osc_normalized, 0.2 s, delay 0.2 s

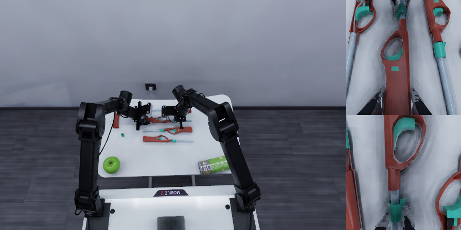R 431 -46 15, 0 27 -96, 100 0 0, 13. L 440 98 14, -1 -72 -69, -100 2 -1, 30. Camera -96 -13 996, 50 -1 -87, -4 -100 -1

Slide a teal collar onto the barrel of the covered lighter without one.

[-0.002, 0.028, 0.000, 0.000, 0.000, 0.000, 1.00, 0.000, 0.000, 0.000, 0.000, 0.000, 0.000, 0.64]
